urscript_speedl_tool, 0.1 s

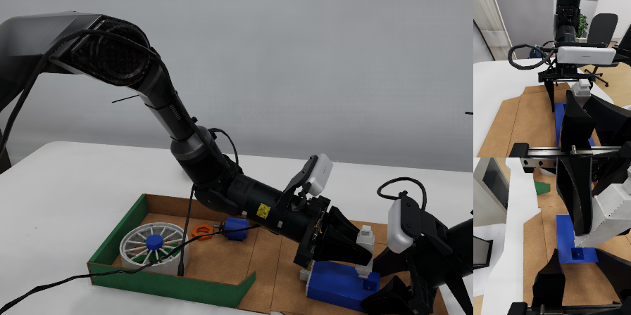R 194 411 406, -65 72 24, 35 0 94, 64. L 172 346 411, 90 26 -36, -37 -1 -93, 21. Camera 435, 0 45 89, 100 0 0

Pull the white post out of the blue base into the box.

speedl(in_tool([0.023, -0.002, -0.003, 0.02, 0.13, 0.02]), a=5) # right
rq_move(195) # right
speedl(in_tool([-0.029, -0.020, -0.134, 0.58, -0.70, 0.21]), a=5) # left
rq_move(255) # left
